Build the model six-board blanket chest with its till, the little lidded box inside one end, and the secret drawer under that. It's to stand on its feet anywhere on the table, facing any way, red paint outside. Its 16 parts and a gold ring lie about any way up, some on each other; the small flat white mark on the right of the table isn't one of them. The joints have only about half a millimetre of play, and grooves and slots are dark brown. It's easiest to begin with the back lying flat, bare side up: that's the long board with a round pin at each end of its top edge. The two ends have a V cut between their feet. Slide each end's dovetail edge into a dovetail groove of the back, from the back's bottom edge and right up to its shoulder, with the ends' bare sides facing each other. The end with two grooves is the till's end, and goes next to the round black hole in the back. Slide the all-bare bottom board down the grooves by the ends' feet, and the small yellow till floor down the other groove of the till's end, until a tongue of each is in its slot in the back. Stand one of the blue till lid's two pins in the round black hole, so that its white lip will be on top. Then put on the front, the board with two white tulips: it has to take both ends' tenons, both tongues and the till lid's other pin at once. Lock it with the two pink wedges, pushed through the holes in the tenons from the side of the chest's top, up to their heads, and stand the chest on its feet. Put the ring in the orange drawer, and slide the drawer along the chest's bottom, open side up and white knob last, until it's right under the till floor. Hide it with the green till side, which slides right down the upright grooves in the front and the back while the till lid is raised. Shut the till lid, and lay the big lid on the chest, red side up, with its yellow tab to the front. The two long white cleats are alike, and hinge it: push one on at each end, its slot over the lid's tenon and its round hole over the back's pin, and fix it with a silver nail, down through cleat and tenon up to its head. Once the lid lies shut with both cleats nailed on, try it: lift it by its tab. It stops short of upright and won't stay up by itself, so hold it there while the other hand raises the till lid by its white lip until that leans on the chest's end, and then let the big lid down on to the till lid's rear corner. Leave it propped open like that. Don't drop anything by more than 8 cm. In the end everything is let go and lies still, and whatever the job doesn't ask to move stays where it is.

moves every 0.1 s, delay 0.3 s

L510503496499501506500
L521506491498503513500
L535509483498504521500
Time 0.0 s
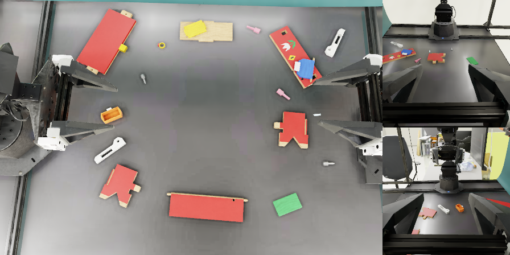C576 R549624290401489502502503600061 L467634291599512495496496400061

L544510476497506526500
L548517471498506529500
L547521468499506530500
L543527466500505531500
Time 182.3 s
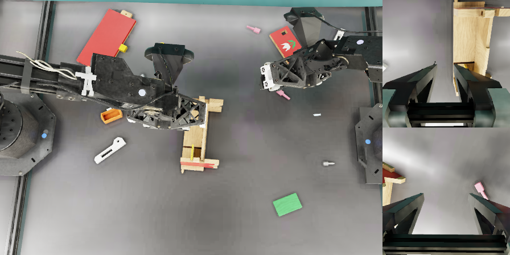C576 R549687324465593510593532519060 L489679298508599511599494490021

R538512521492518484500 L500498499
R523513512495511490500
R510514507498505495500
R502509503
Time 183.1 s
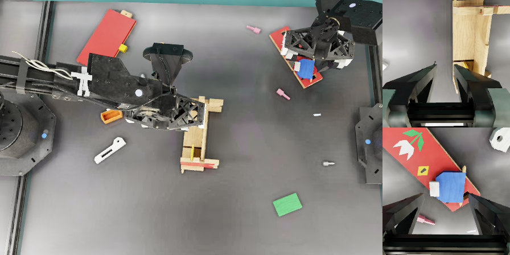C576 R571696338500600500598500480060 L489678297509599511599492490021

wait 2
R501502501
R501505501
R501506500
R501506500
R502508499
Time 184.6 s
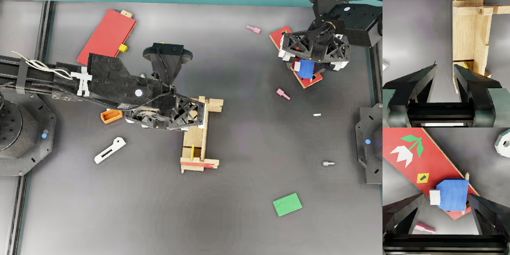C576 R570700338500600501598500480060 L489678297509599511599492489021

R503502498
R501501498499500500460
R501501499500500500460
R501501499500501500460
R500500499500500500460
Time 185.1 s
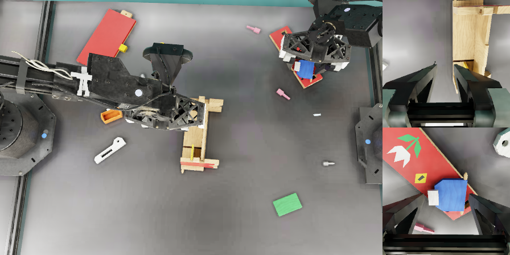C576 R571701338500600500598500480054 L489678297509599511599492489021

R500500500500500500460
hold
hold
hold
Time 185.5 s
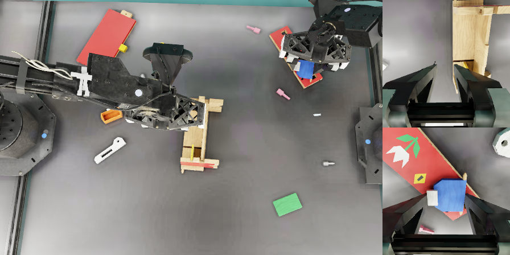C576 R571701338500600500598500480047 L489678297509599511599492489021

L504497515506508496500
L508493530511515491500
L510486551520526487500
L511480565526534485500
L515476568532538486500
L518476565535538488500
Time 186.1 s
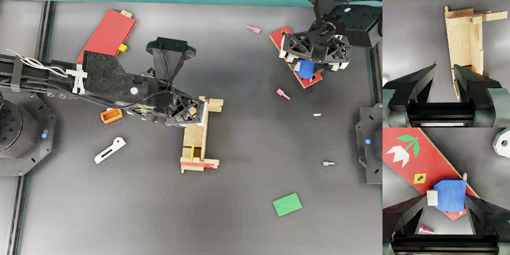C576 R571701338500600500598500480047 L491676303517597517596487475021

L522478556536539492500
L524479550537540495500
R499493501 L526483543537539497500
R500488501 L528486539538539499500
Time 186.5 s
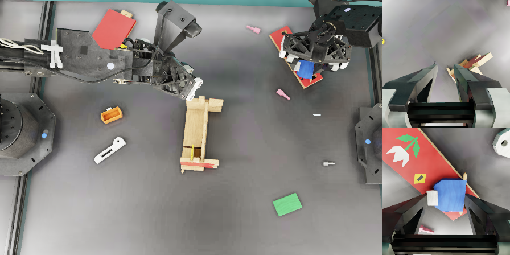C576 R571701338500600500598500480047 L497669326545582536570492429021

R492485504502496501490 L526494531538539501500
R482483508505492503490 L523501525537539504500
R474484511507488504490 L517507518536540505500
R468483511508485504490 L513511513536540506500
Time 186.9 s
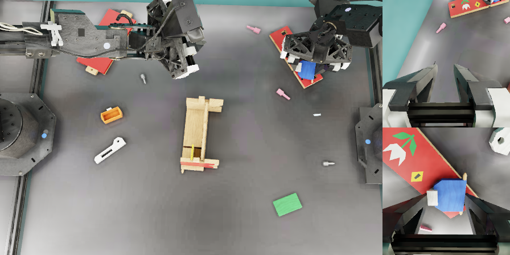C576 R572700337502600499598498480047 L506661341569560540528529409021

R459481512510481505490 L508515507534540505500
R453481512511478505490 L503519503532540504500
R445482509513475506490 L495522498530542503500
R439481508514473507490 L489525494529543503500
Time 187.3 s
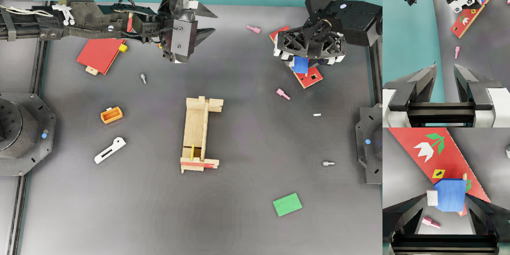C576 R565696340499600505600502492047 L512661347584548526482570431021

R432480503515470507490 L480528490527544502500
R427478500516469508490 L473529487525544501500
R422480492517467509490 L470528486519540499500
R420482486517467509490 L470525486514535498500
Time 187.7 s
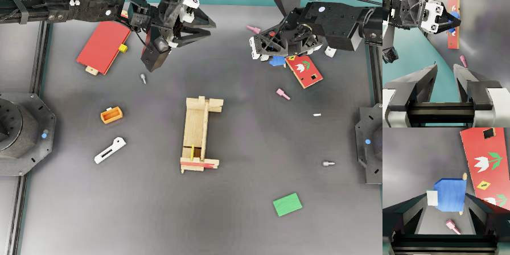C576 R550692343491598516598506518047 L511666345589546502456587476021

R428484482515471509490 L485520489507522499500
R438485481513475508490 L501516492502511499500
R454487484510482506490 L507510495499504500500
R465487489507487506490 L506505496
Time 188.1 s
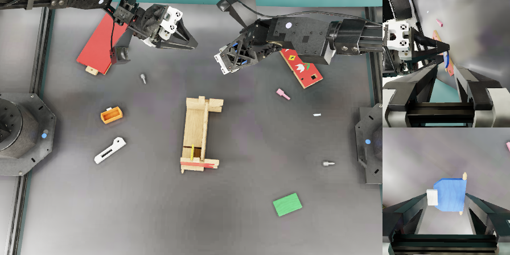C576 R524688340474592528581506558047 L500676340581549468459587528021

R479488494504493504490 L505503497
R486488498503496503490 L504503498
R490489500502498503490 L504502498
R492491499501498503490 L504503497
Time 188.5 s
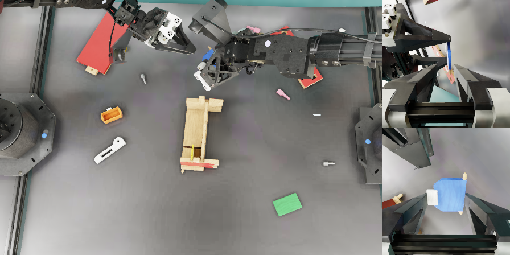C576 R511687335464588530568503573047 L499678338579550464461586533021

R491490499501498503490 L503502498
R492490499501498502490 L502501499
R493491499
R496494499
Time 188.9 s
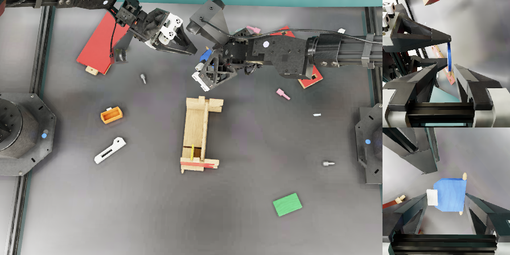C576 R509686335463588530567503574047 L500679338579550463461586532021

R498496499
R499498500
R499498500
hold
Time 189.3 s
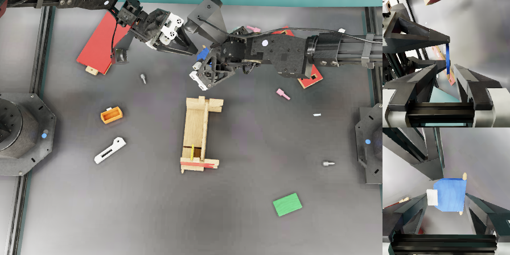C576 R508685335461587530566503575047 L500679338579549463461587531021

hold
hold
hold
hold
hold
R500498500
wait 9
L502503499
L505504499
L505505498499499500500
L505504498
L505504498
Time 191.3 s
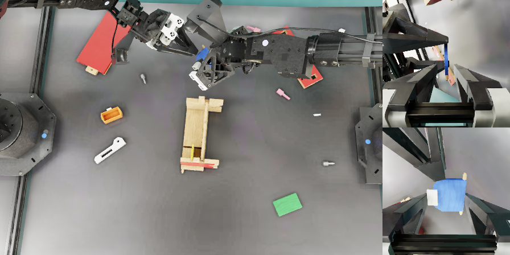C576 R508684335461587530566503575047 L501679338579549463460587531021

L504504499
L505503499
L506502499
L505502499
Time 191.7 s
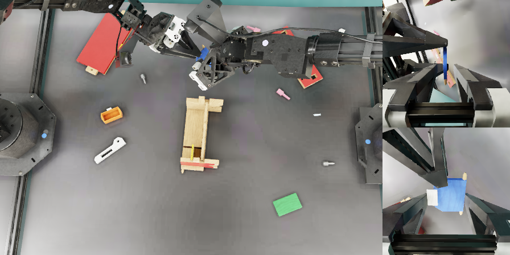C576 R508684335461587530566503575047 L503681337579549463460587529021

L503502500
hold
hold
hold
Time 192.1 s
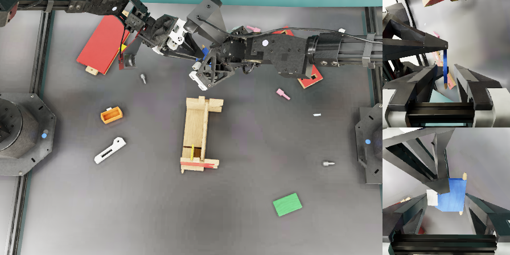C576 R508684335461587530565503575047 L504682336579549463460587529021

L499500501501500500478
L500500501501500500478
L500500501500500500491
L499500501
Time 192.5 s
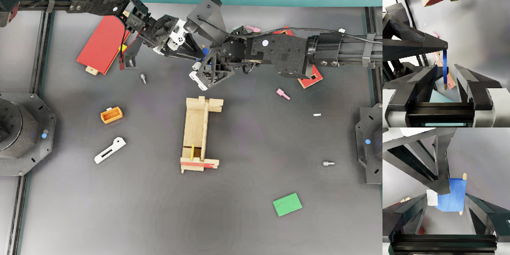C576 R508684335461587530566503575047 L504682336579549463460587529015

hold
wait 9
R499500500500500501514
R500500501500500500514
R500500501501500500512
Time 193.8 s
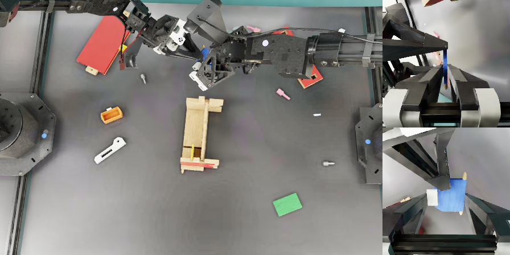C576 R508684335461587530565503576047 L505682336579549463460587530004

hold
hold
hold
hold
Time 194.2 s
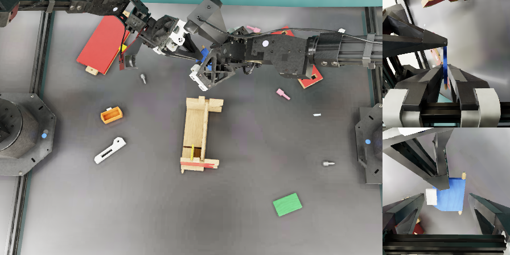C576 R508684335461587530565503576059 L504682336579549463460587530004

hold
hold
R504489496
R509478492
R525473486
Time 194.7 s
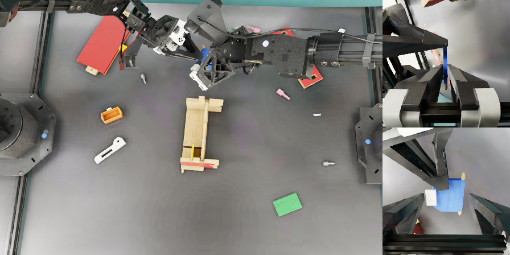C576 R508684335461587531566503575059 L504682336579549463460587530004

R537473482
R549478479 L500484501
R556482477 L502468501
R552490480 L504452485509512497497
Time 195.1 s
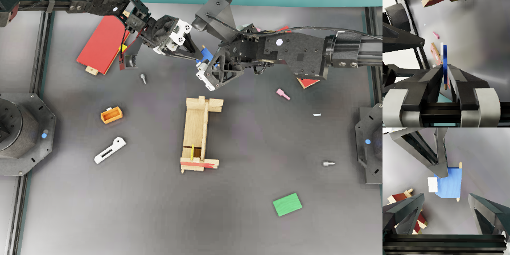C576 R513676331460586531566503575059 L504682336579549463460587530004

R546497483 L508445469518525494497
R533501489 L507456451525537492497
R524504493 L506469441529543492497
R513506496 L501482441531546491497
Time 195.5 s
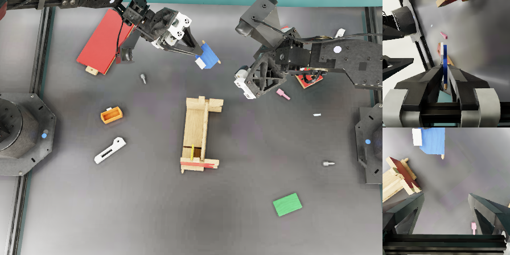C576 R531668324459586531565504576059 L504673334576550460463586536004

R506507498 L498487445531547490497
R502507499 L494491451530547490497
R501507500 L492496455530547490497
R501508500 L491499461529547489497
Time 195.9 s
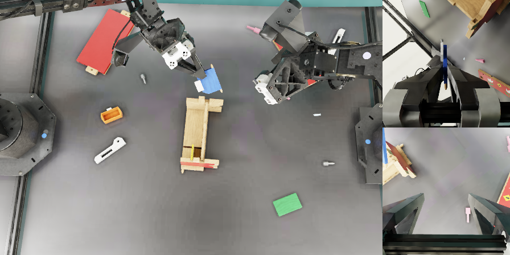C576 R538667321459585531565504576059 L505664315556560443501569573004

R500507500 L490502464529547489497
R500506500 L490506470528548490497
R500503500 L490509475528548490497
L491511480526546491497
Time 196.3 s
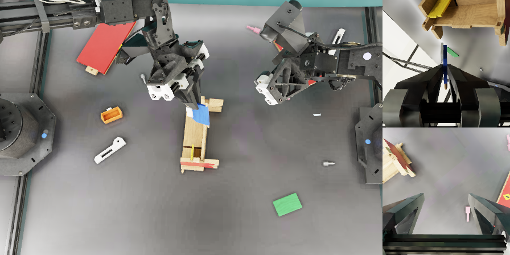C576 R538667321459586531565504576059 L501665299529575441553539575004

L493513483525544492497
L496513487522540493497
L498512490519535494497
L501514495512522497497
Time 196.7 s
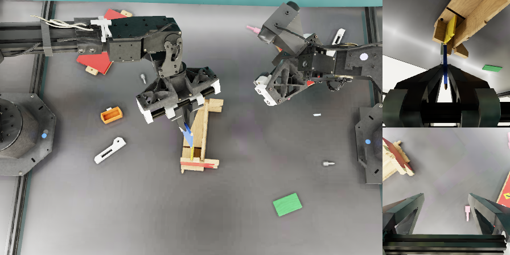C576 R539669321460586531565503576059 L496668290508589456592511539004

L503517499507512498497
L504513502504505499497
L503509501503503499497
L502505500
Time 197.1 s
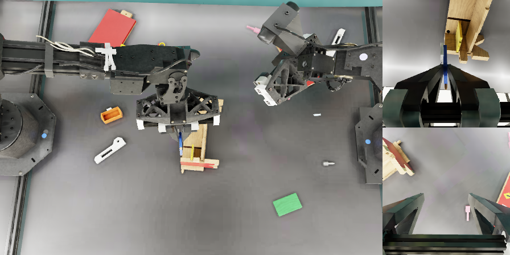C576 R539669321461587531565503576059 L494672287500596471600501505004

L501505500
L501504499
L501504499
L501503499
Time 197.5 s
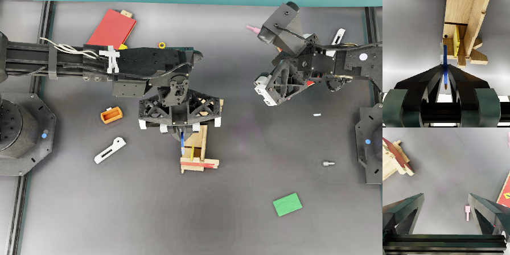C576 R539669321461587531566503575059 L494674287501596472600500503004

L501502499
hold
hold
hold
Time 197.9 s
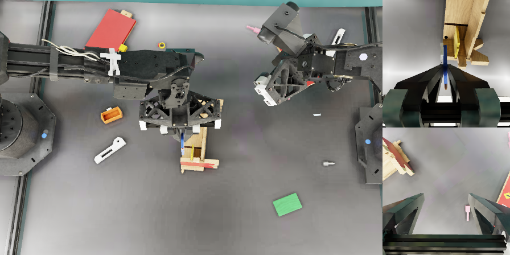C576 R539669321461587531566503575059 L494675287500596473600500501004

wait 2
L501502500
L501506501
L500507501
L499509501
L498509501
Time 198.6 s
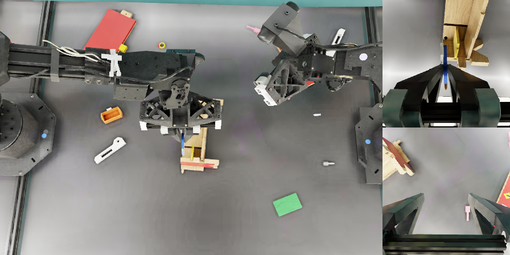C576 R539669321461587531566503575059 L495675287500596474600500501004

L498509501
L498509501
L498510501
L498509501
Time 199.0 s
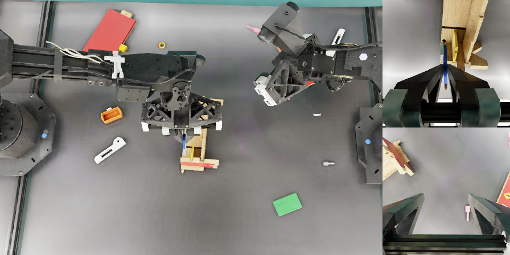C576 R539669321461587531566503575059 L495677287501597474600499501004

L498510500
L497511500
L497510501
L498509501
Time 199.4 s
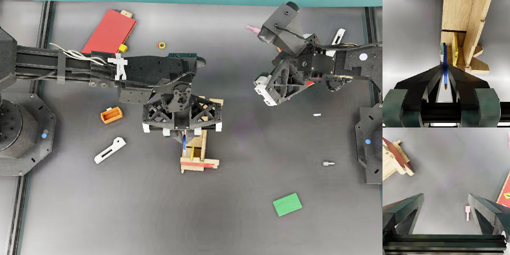C576 R539669321461587531566503575059 L495680287501597474600499501004

L498509501
L498509500
L497510500
L498509499
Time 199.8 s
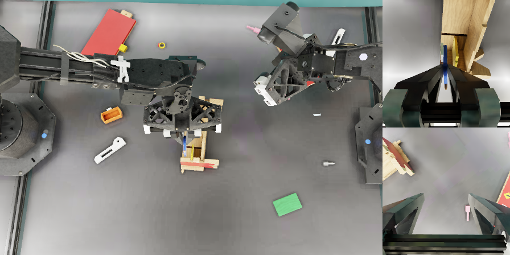C576 R539669321461587531566503575059 L495683287501597474600499501004

L498509499
L498508498
L497510498
L497508498
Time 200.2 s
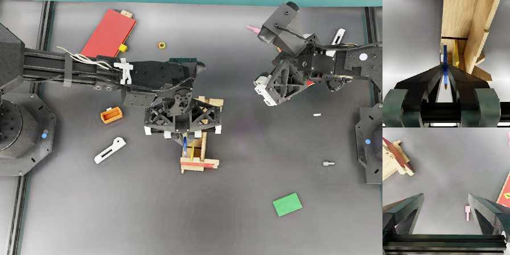C576 R539669321461587531566503575059 L495685287501597474600499501004

L497505499
L497503500
L497502500
L497502500
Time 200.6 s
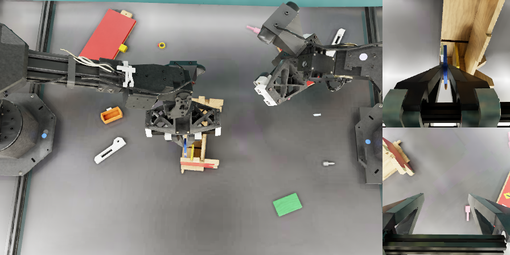C576 R539669321461587531566503575059 L495687287501597474600499501004

L497502500
L498501500
hold
hold
hold
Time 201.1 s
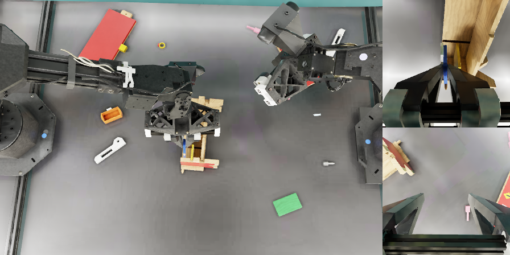C576 R539669321461587531566503575059 L495688287500597474600500501004

hold
L500500500501499500497
L499499499
L499500499
L500501499
L500501499
L500501499
L500502499
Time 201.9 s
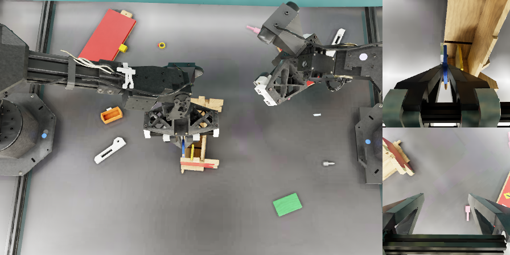C576 R539669321461587531566503575059 L494689286500597474600500501004

L500504499
L500506499
L500509499
L500507499
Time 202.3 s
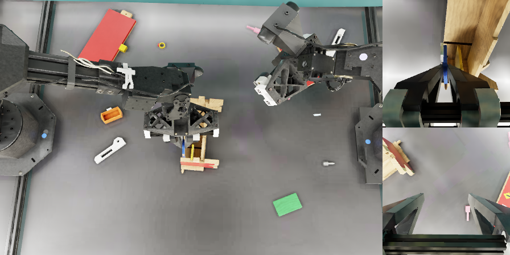C576 R539669321461587531566503575059 L494689287501597474600500502004

L500504499
L500502500
L499503500
L499503499
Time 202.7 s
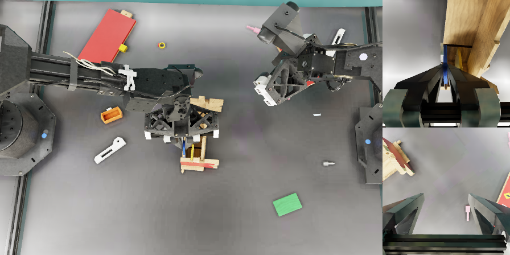C576 R539669321461587531566503575059 L495691286501597474600500502004

L499503500
L500502500
L500502500
L499503500
R508510512498504496500 L500502500500500500514
R515519524496508491500 L500502500500500500506
R530534541490514485500 L499501500500500500506
R540543549486517481500 L500498500
R549547548481519481500 L500495500
R552547543479519482500 L501493501
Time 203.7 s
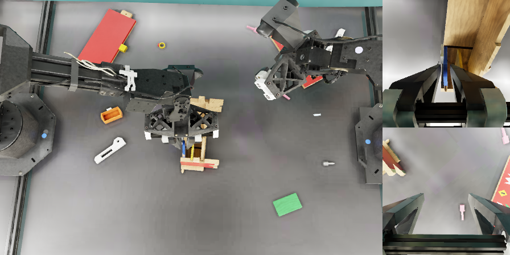C576 R542673326468590530570501572059 L494692286501597475600500502011

R546539531480516487500 L500491502
R539534521482514490500 L501488502
R523528509488508495500 L503484504
R512524503493504498500 L504479505
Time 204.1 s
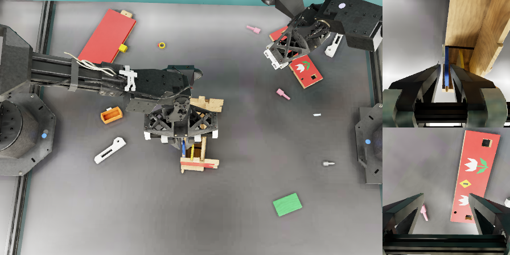C576 R558688343493599514583498555059 L494692286500597474600501502012

R504515498497501499500 L505475506
R503508497 L506473507501499497500
R503504496 L506477507501498497500
R503504496 L506483506501498497500
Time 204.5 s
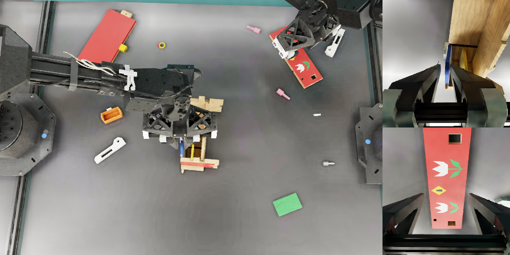C576 R566697348500600501588500547059 L493690286497597474600503501012

R503503496 L505486505500498496500
R503503496 L506486505500498496500
R503503496 L505487505500498496500
R503502497 L505488505500498497500
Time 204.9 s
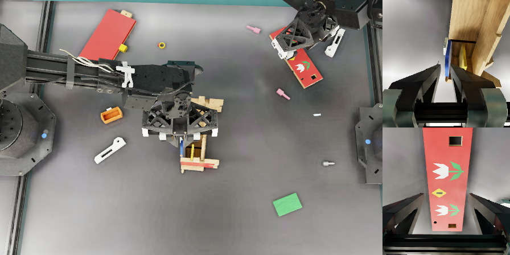C576 R566698348500600501588500547059 L493687287497597475600503500012

R502502498 L504490504
R501501499 L503494502
L501497501
hold
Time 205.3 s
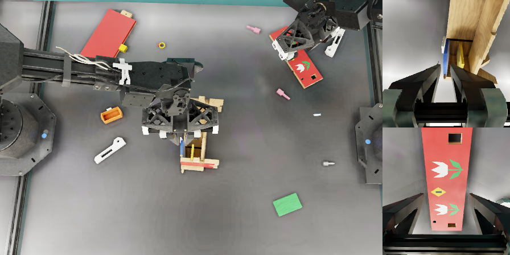C576 R566698347500600501588499547059 L494686288499597475600501501012

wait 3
R501503499
R501506499
R500505500
R500506501
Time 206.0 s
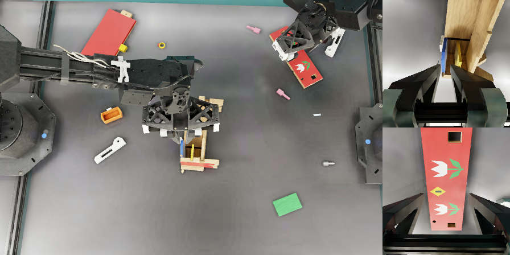C576 R567699347501600500588499547059 L494684288500597475600500502012

R499507501
R499506500
R499505500
R499507500
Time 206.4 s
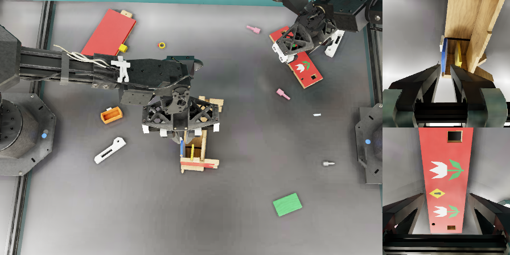C576 R567701347501600500588499547059 L494684288500597475600500502012

R499505501
R499502501
hold
hold
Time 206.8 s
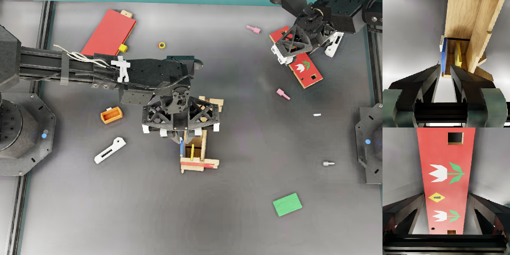C576 R567703347501600500588499547059 L494684288500597475600500502012

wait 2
R500500500499500500460
R500500501500500501460
R500500500500500500460
R500500500500500500460
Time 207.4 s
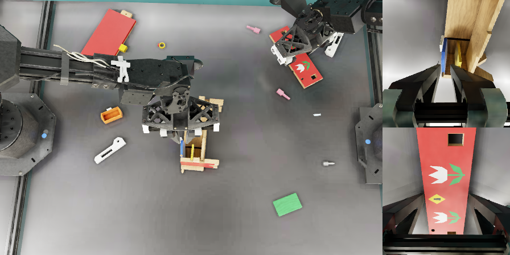C576 R567703347501600500588499547056 L494684288500597475600500502012

R500500500500500500460
hold
hold
hold
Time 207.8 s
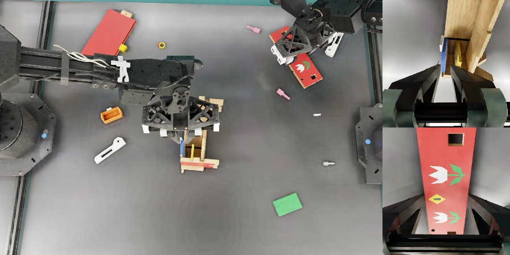C576 R567703347501600500588500547053 L494684288500597475600500502012

R500494500 L499498497
R500490500 L498495495499501500500
R500485500 L498495493
R498485502 L498497494
R496488504 L498502495
R496491505 L498505495
R495492505 L498508495
